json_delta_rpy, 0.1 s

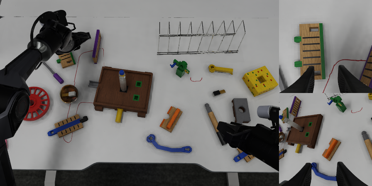R 197 -224 214, 62 48 -62, 10 -83 -55, 33. L 513 248 92, 43 14 -89, 34 -94 2, 30. Camera -7 -10 853, 42 1 -91, 2 -100 -1

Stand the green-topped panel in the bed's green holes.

{"right": {"grip": 0.33}, "left": {"position": {"x": 3.3, "y": 4.3, "z": -3.9}, "rotation": {"roll": 0.2, "pitch": -0.1, "yaw": 0.3}}}
